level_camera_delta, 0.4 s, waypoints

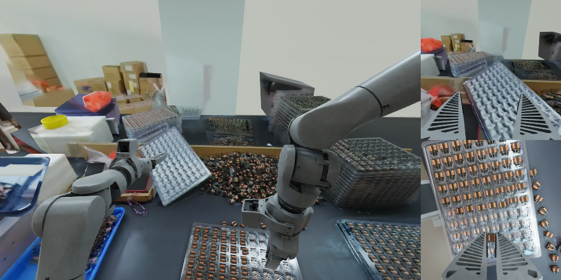R 169 526 241, 0 100 0, 30 0 95, 17. L -243 397 566, 0 34 94, 100 0 0, 119. Base. Camera 600, 0 50 87, 100 -1 0

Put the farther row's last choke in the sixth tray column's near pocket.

R462499458500490500497 L500500500500500500500 B500500500
